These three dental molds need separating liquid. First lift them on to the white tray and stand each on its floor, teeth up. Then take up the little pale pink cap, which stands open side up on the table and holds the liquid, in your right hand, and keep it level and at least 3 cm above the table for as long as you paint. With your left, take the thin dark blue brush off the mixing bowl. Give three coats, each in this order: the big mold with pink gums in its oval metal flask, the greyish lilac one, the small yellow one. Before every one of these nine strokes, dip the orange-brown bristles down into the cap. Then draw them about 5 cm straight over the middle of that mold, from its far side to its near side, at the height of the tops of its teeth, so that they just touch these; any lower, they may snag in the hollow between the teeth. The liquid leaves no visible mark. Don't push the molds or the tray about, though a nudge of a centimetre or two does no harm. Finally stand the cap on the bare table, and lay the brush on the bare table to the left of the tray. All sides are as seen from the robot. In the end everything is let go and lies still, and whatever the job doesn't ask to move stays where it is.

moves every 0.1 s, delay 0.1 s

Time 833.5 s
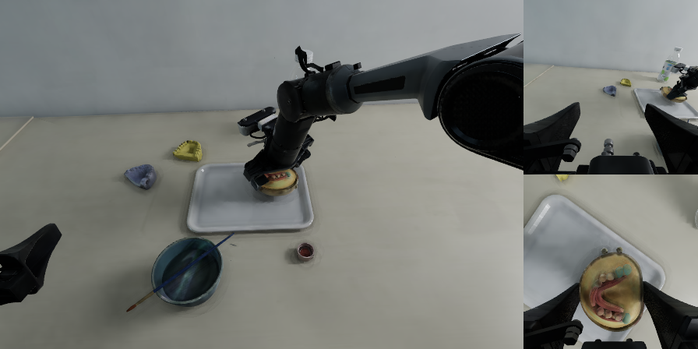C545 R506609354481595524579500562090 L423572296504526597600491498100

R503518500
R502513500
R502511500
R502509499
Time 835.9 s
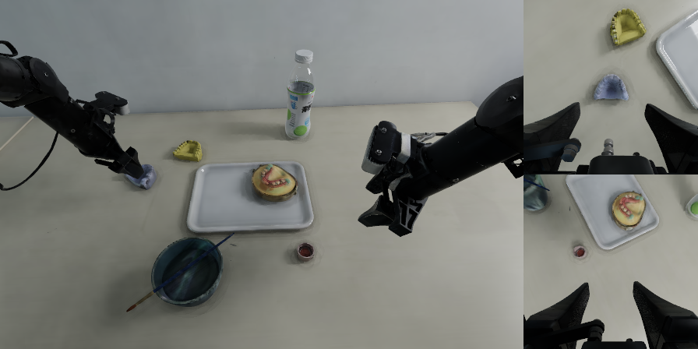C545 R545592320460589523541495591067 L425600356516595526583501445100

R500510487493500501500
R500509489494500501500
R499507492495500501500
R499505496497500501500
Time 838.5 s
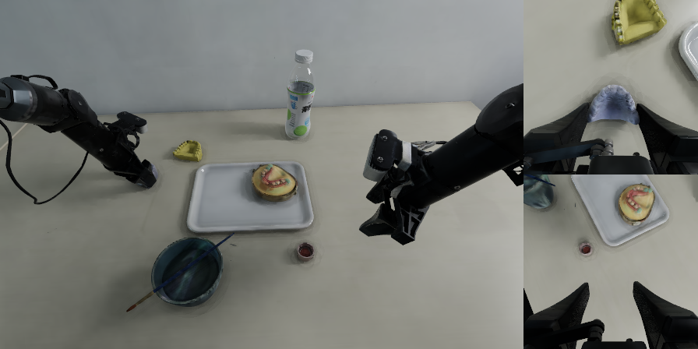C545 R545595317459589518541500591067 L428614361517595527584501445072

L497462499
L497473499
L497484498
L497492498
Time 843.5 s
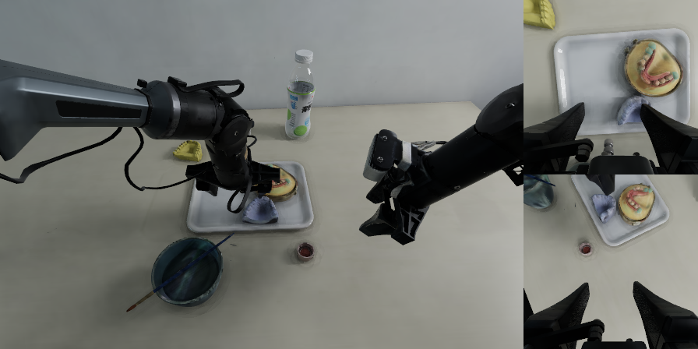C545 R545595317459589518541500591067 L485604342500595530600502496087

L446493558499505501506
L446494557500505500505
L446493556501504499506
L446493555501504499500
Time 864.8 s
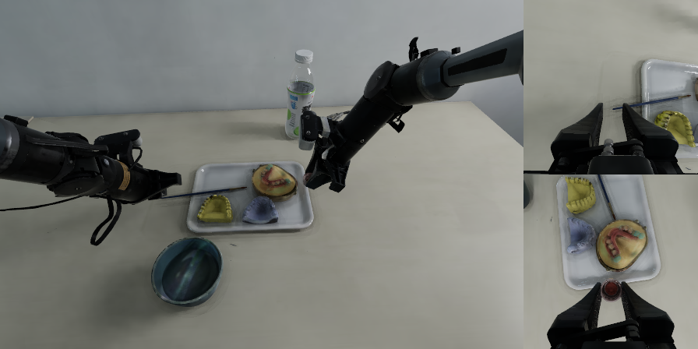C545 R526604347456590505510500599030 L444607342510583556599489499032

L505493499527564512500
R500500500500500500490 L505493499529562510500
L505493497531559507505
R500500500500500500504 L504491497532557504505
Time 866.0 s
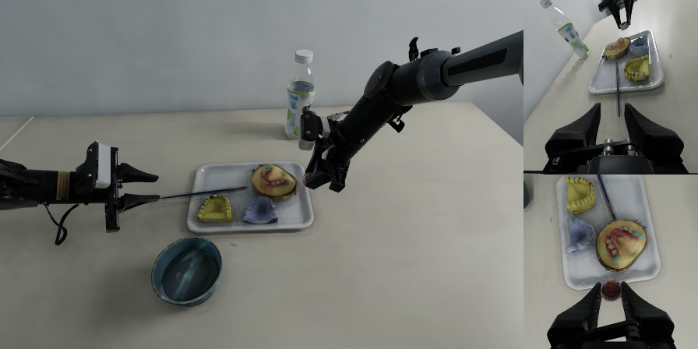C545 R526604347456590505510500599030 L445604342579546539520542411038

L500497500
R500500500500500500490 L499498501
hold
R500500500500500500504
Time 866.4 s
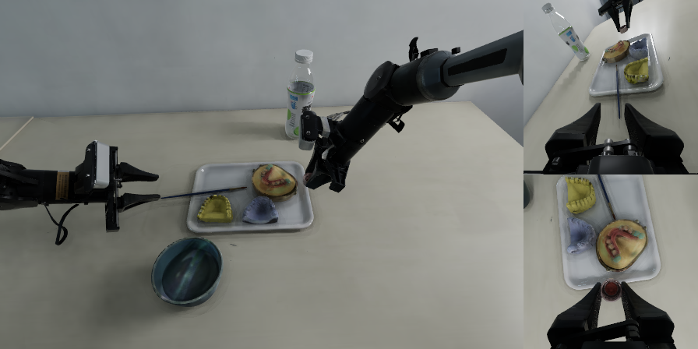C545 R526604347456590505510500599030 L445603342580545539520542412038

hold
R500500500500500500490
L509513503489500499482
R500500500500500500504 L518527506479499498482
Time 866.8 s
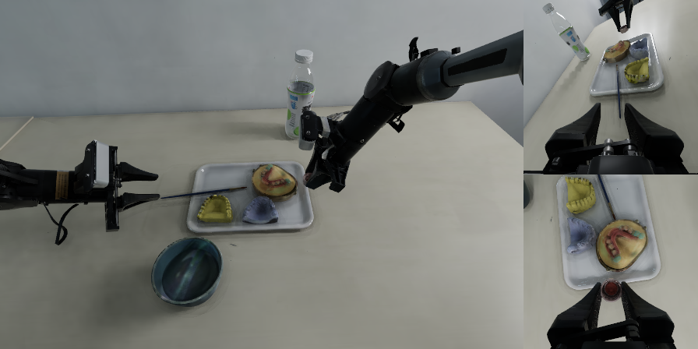C545 R526604347456590505510500599030 L445603342580545539520542411034

L518529506482498498492
R500500500500500500490 L515527505489497500500
L508519504496498501500
R500500500500500500504 L505513505
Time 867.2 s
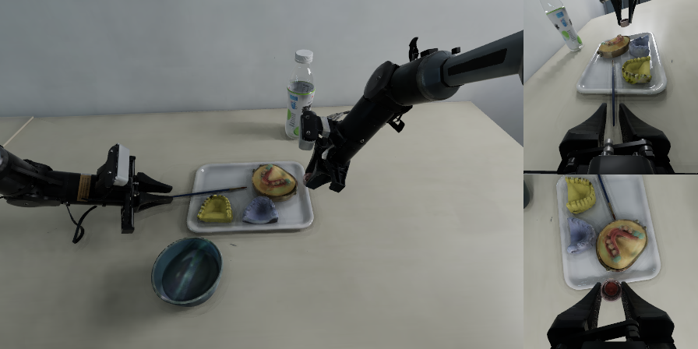C545 R526604347456590505510500599030 L450611343581548532522525406021

L503507504500499501480
R500500500500500500490 L502504503500499502480
L501503502500499502493
R500500500500500500504 L501502502
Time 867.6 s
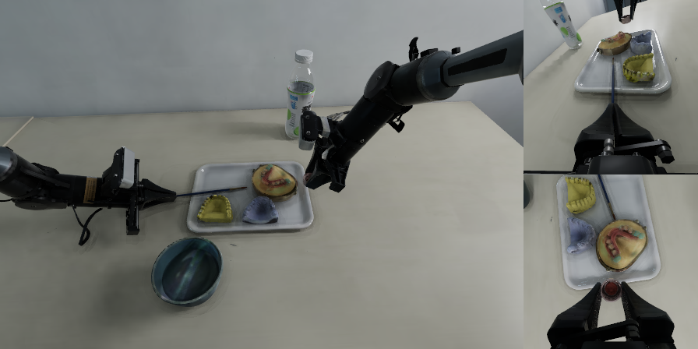C545 R526604347456590505510500599030 L451613344581548532523525406003

L500502502
R500500500500500500490 L500502502
L500490500504499502499
R500500500500500500504 L499478499508500503499
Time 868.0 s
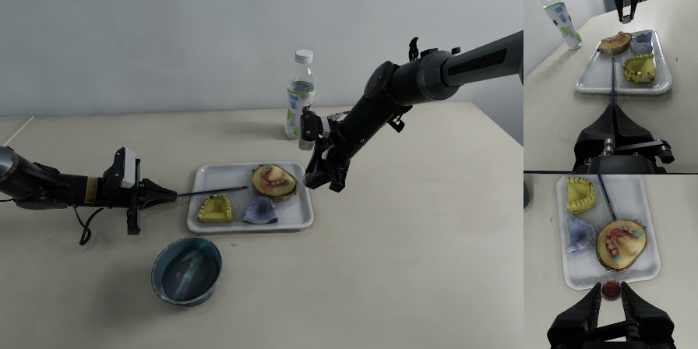C545 R526604347456590505510500599030 L451613344581548533523526406003

L499468497517502504499
R500500500500500500490 L500464497523504505499
L500475497518503503499
R500500500500500500504 L501486498509502501499
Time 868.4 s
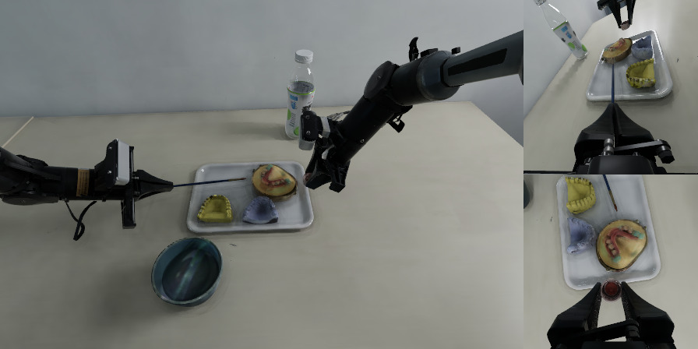C545 R526604347456590505510500599030 L451604345579546540517546413003

L501493497503501499499
R500500500500500500490 L501494497
L501495497
R500500500500500500504 L502495497
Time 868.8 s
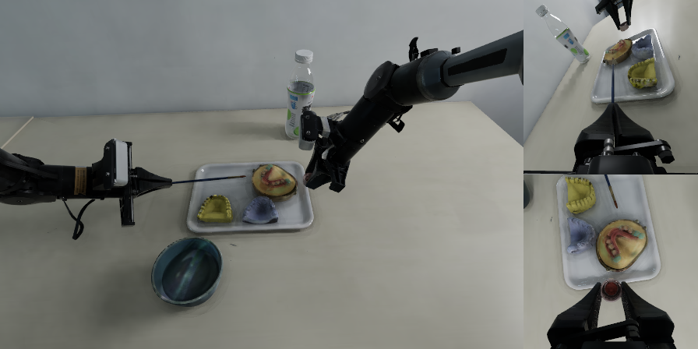C545 R526604347456590505510500599030 L451603345579546541516548414003

L501495497
R500500500500500500490 L501497498
hold
R500500500500500500504
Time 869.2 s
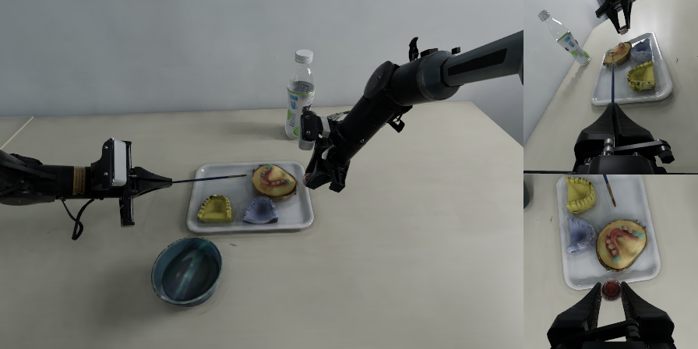C545 R526604347456590505510500599030 L452602344580545541517548414003

hold
R500500500500500500490
L506494496500486510509
R500500500500500500504 L513488492500473520500
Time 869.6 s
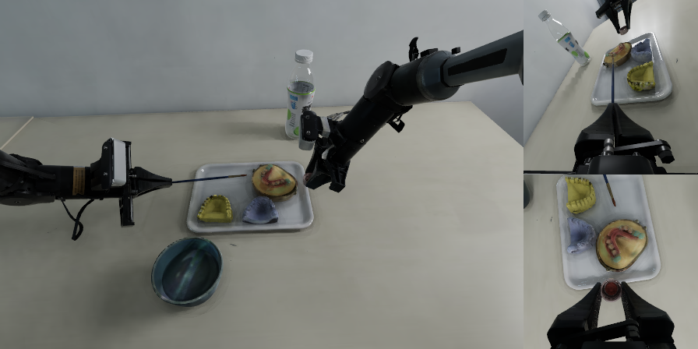C545 R526604347456590505510500599030 L452602344578545542518549415003

L523470494503468524500
R500500500500500500490 L528456499505469522500
L528458493499473517500
R500500500500500500504 L528468483490476513500
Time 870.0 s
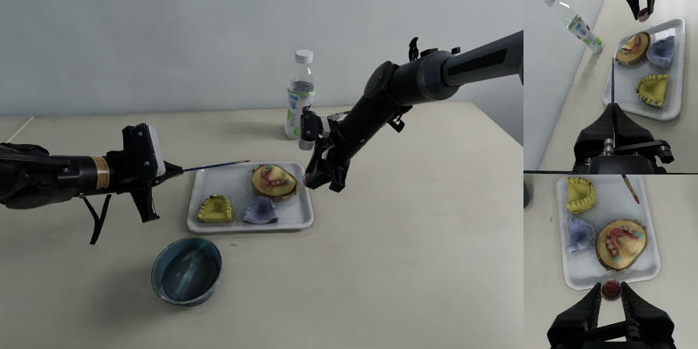C545 R526604347456590505510500599030 L462588341545559567531560426003

L521473487487480509500
R500500500500500500490 L518477489486486505500
L525470487482489502500
R500500500500500500504 L537468481474493500500
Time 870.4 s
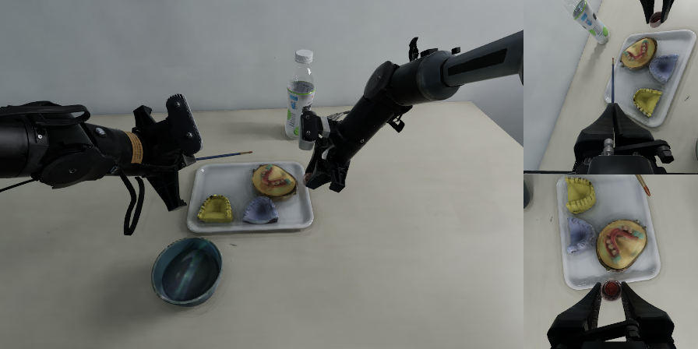C545 R526604347456590505510500599030 L468581338529570565539554425003

L545465478469495499500
R500500500500500500490 L550467474465500499500
L553471469463504499500
R500500500500500500504 L540492474472502501500
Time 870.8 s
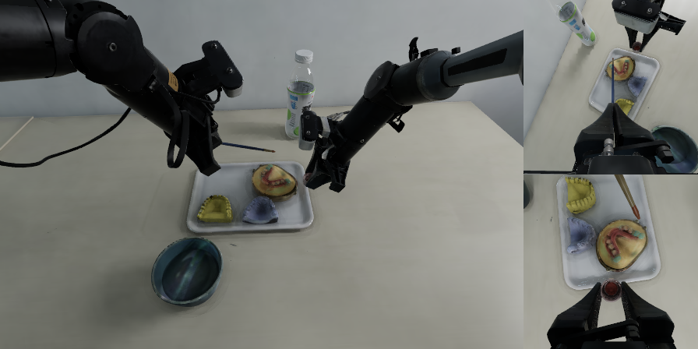C545 R526604347456590505510500599030 L486566332528588538545523414003

L525511481483499503500
R500500500500500500490 L511516490491498504500
L504511495495498504500
R500500500500500500504 L501503498498500503500
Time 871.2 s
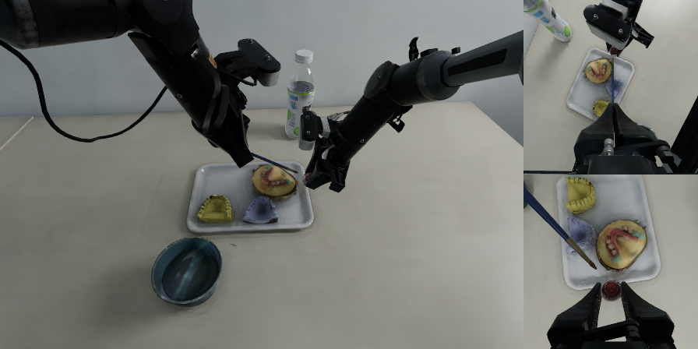C545 R526604347456590505510500599030 L492568328527593525546511412003

hold
R500500500500500500490
hold
R500500500500500500504
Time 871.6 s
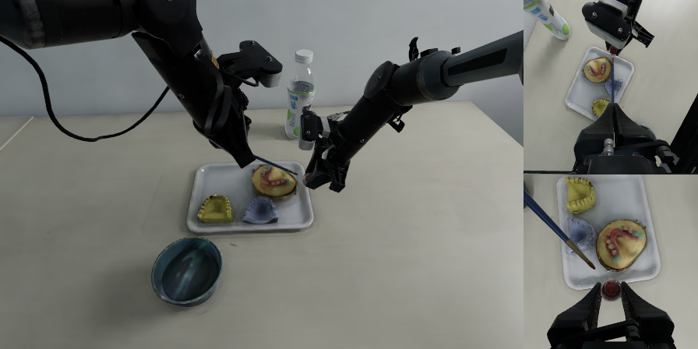C545 R526604347456590505510500599030 L492568327526593525545510411003

hold
R500500500500500500490
hold
R500500500500500500504
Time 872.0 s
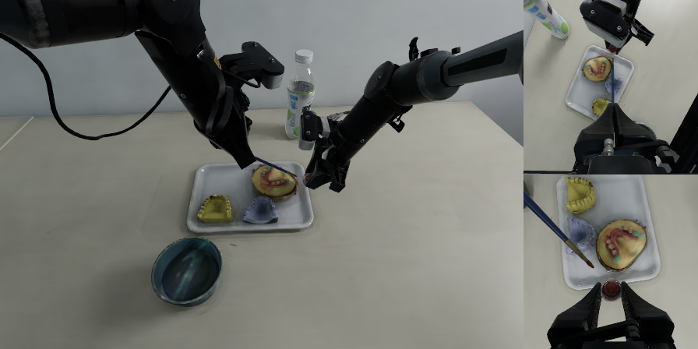C545 R526604347456590505510500599030 L492568327525594524545511411003

hold
R500500500500500500490 L511502508
L522503516501500501500
R500500500500500500504 L522512516
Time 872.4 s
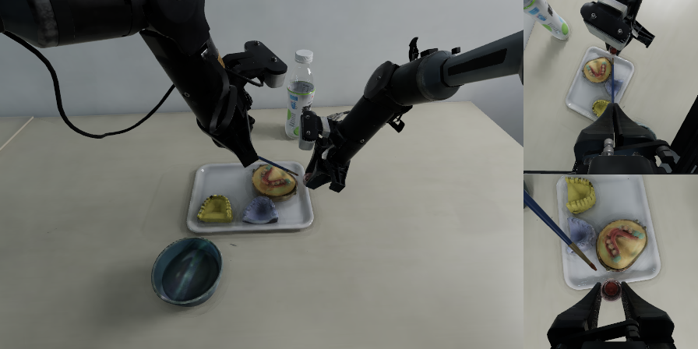C545 R526604347456590505510500599030 L494568329525594524545511411003

L516521511502500500500
R500500500500500500490 L509523507
L508520507
R500500500500500500504 L504511504
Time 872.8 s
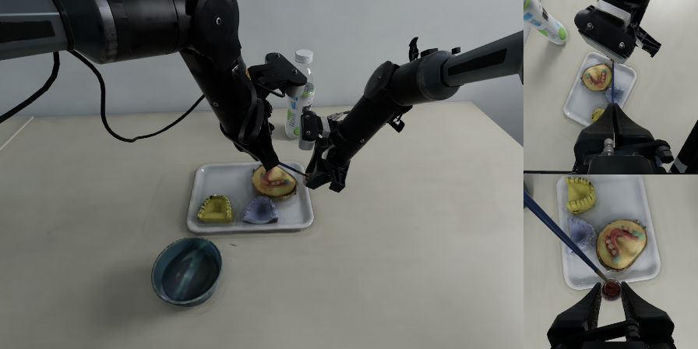C545 R526604347456590505510500599030 L500574332524594525545512411003

L500503502
R500500500500500500490 L494487499
L489474498
R500500500500500500504 L484472500499491498500
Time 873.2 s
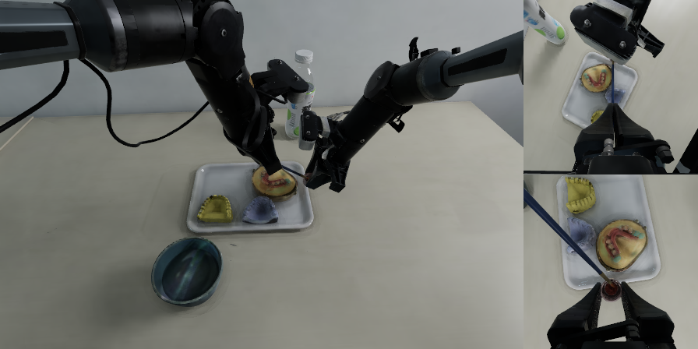C545 R526604347456590505510500599030 L500574332524594525545512411003

L481474505497482496500
R500500500500500500490 L479490511494472495500
L479503514492467495500
R500500500500500500504 L478512515492466495500
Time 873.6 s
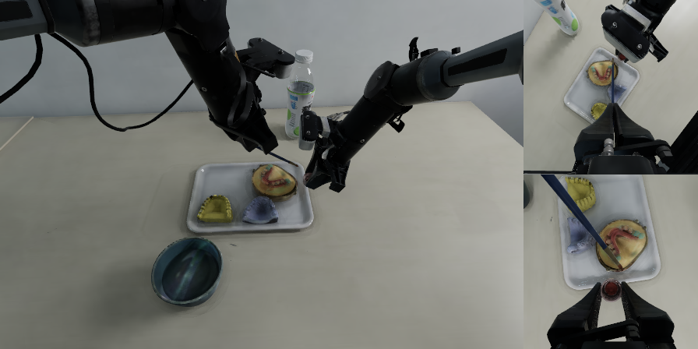C545 R526604347456590505510500599030 L494569334522594526566505425003

L478517516492468495500
R500500500500500500490 L485518512494479497500
L492518508496490498500
R500500500500500500504 L497512505498497498500
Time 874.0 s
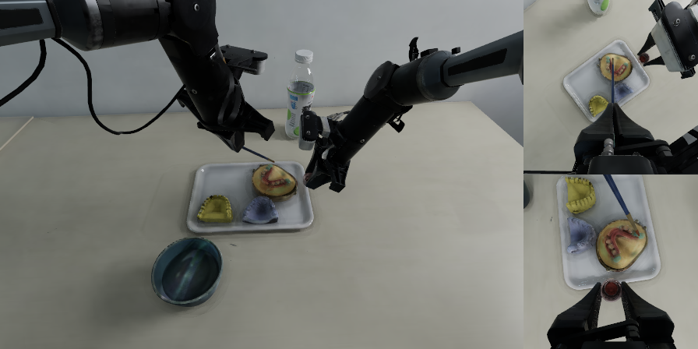C545 R526604347456590505510500599030 L490573337517595524583499445003

L498507503
R500500500500500500490 L499504502
L500503502
R500500500500500500504 L500502502
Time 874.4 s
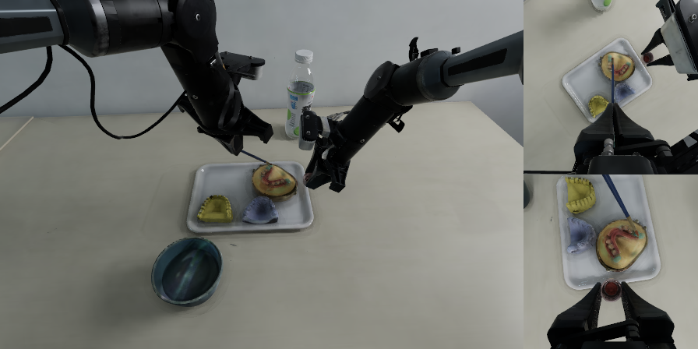C545 R526604347456590505510500599030 L489575338517596523584498446003

L499502501
R500500500500500500490 L499502501
hold
R500500500500500500504
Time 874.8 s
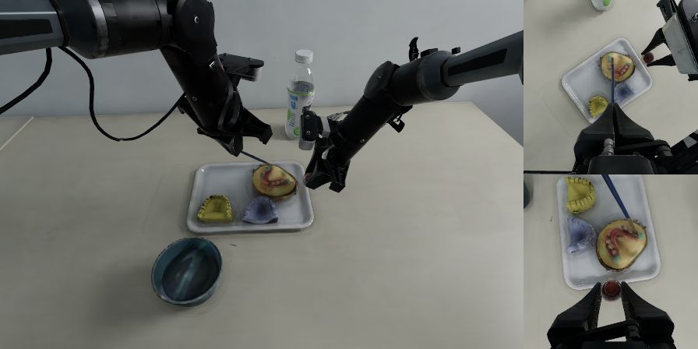C545 R526604347456590505510500599030 L489576338518596523584497446003

hold
R500500500500500500490
hold
R500500500500500500504 L501504499
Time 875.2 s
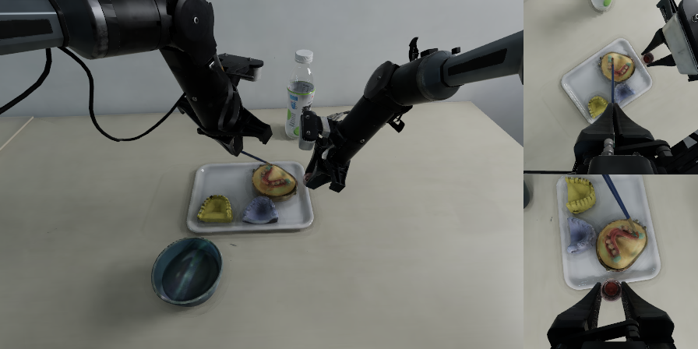C545 R526604347456590505510500599030 L489576338518596523584497446003

L502509498
R500500500500500500490 L502504496501501500500
L502498493502501500500
R500500500500500500504 L501496486
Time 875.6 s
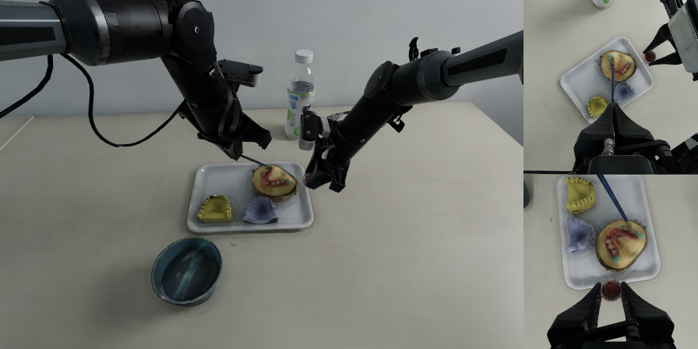C545 R526604347456590505510500599030 L489578338518596523584497446003

L501496479502501501500
R500500500500500500490 L501497475
L502498474
R500500500500500500504 L501498475
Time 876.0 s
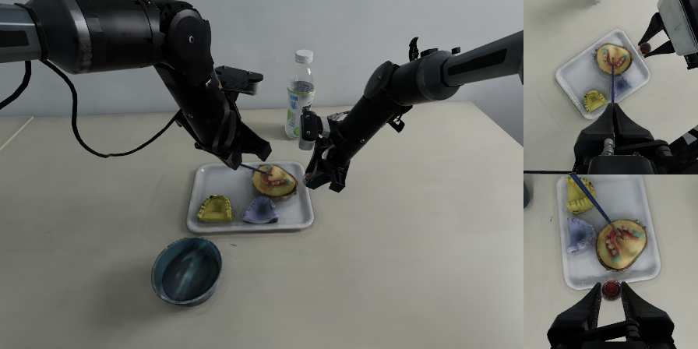C545 R526604347456590505510500599030 L489578331518596523584497445003

L501497475
R500500500500500500490 L501496481
L501496487
R500500500500500500504 L500484492
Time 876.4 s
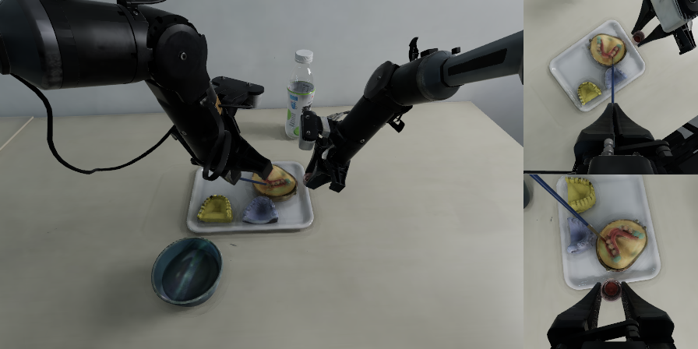C545 R526604347456590505510500599030 L489578324518596523584498445003

L499473494
R500500500500500500490 L505474501501509502500
L512479509502518504500
R500500500500500500504 L516485513505528505500
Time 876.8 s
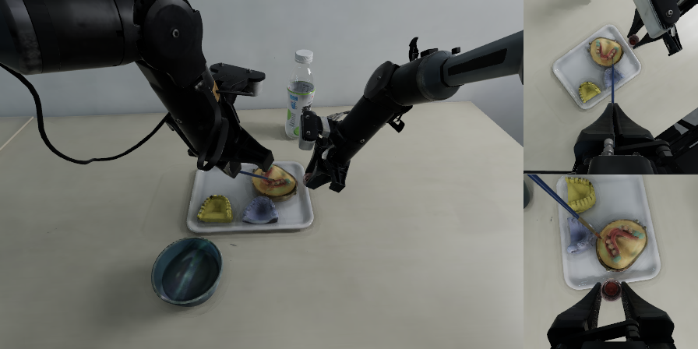C545 R526604347456590505510500599030 L490572323519595524581499441003

L518491514506533506500
R500500500500500500490 L518493516508532505500
L518493518510530503500
R500500500500500500504 L516506512507519502500
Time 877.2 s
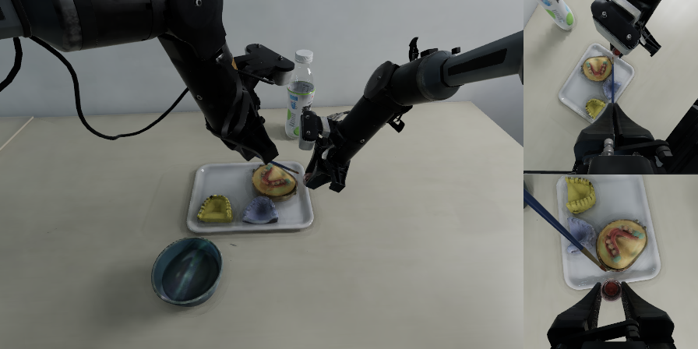C545 R526604347456590505510500599030 L496569329523594524556507417003

L514519506503510502500
R500500500500500500490 L512522504501503501500
L510523503
R500500500500500500504 L506512500
